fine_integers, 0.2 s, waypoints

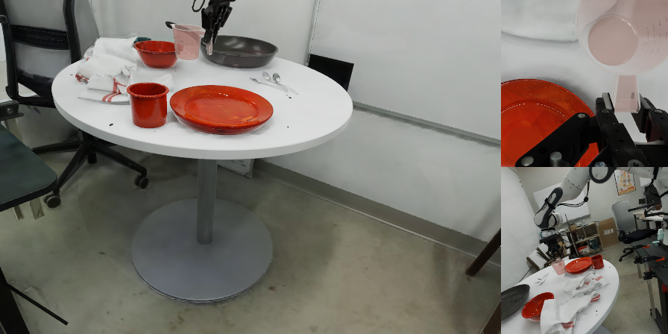R 720 -70 151, -7 25 -97, 96 29 1, 23. Camera 27 -766 361, 69 50 -53, 64 -76 10
72009,-6993,15061,-17443,-23494,-2410,2280

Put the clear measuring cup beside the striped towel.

72140,-3284,15193,-19769,-21646,-2636,11
